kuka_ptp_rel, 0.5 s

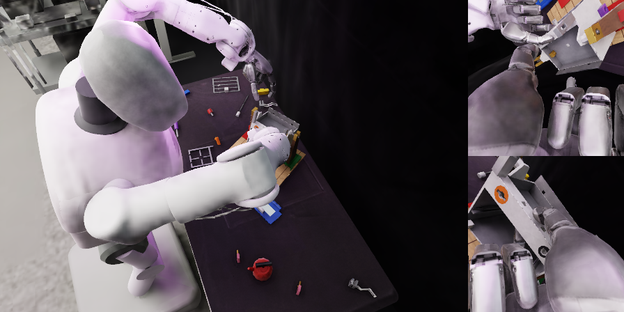R joints 122 -12 -57 86 86 -13 -15, 510 41 176, 30 93 -20, 25 13 96, 24, tips -49 -78 195, -47 -111 196, -27 -77 97, -7 -80 91, 11 -88 81. L joints 135 -35 -54 85 -11 14 -17, 523 136 274, -25 -55 -80, 82 32 -48, 67, tips -57 57 196, -57 136 197, -27 77 97, -6 80 92, 12 87 83. Camera 120 -559 1063, 22 52 -83, 92 -40 -1

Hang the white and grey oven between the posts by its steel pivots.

R: PTP_REL {A1 2.74, A2 -2.70, A3 -0.75, A4 5.88, A5 -0.31, A6 0.08, A7 2.36}
R: GRIP(47.7)
R: SET_thumb({thumb_x -6.1, thumb_y 11.0, thumb_z 3.1})
R: SET_index({index_x -4.0, index_y -9.7, index_z 2.3})
L: GRIP(69.6)
